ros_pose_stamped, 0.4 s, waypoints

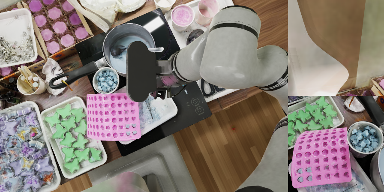R 231 -217 182, 10 25 -96, 90 -43 -2, 21. L 531 322 150, 80 -23 -56, -28 -96 -1, 66. Camera 164 -171 771, 8 -2 -100, -42 -91 -1
right_pose: {position: {x: 0.2309, y: -0.2173, z: 0.1818}, orientation: {x: -0.840, y: -0.526, z: -0.108, w: 0.082}}
right_gripper: {position: 0.0215}
left_pose: {position: {x: 0.5315, y: 0.3219, z: 0.1503}, orientation: {x: 0.874, y: -0.129, z: 0.464, w: 0.060}}
left_gripper: {position: 0.0656}

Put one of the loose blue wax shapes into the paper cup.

right_pose: {position: {x: 0.1711, y: -0.2025, z: 0.1039}, orientation: {x: -0.795, y: -0.607, z: 0.000, w: 0.003}}
right_gripper: {position: 0.0218}
